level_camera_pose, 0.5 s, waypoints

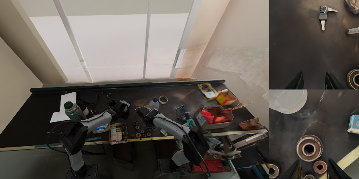R 129 792 360, 20 93 31, 81 2 -58, 31. L -76 809 468, 31 79 53, 87 -2 -49, 26. Camera 907, 0 74 68, 100 0 0
R532698340520593531581502442031 L481702367531579553587498451026

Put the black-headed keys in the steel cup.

L498711381536576555584500445026
